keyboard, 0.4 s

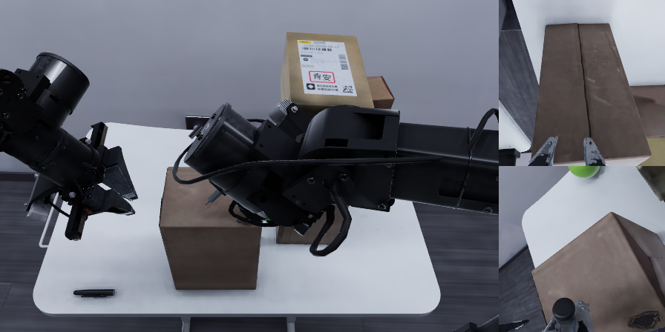R -8 416 330, -25 72 65, 71 59 -37, 9. L -159 478 335, 46 89 9, -1 -9 100, 17. Camera 698, 2 76 65, 100 -2 0

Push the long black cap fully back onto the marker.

R> d3 f3 w4 k13 e9 j5 x9 L> a30 f42 s13 k1 j2 z14
